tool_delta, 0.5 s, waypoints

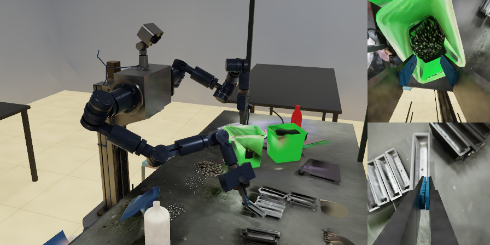R 270 838 1293, 35 86 -36, -80 8 -60, 2. L 318 649 1813, 1 100 -1, -28 -1 -96, 41. Base. Camera 911, 0 34 94, 100 0 0

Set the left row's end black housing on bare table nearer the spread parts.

R484520464485503534498 L500500500500500500499 B500500500
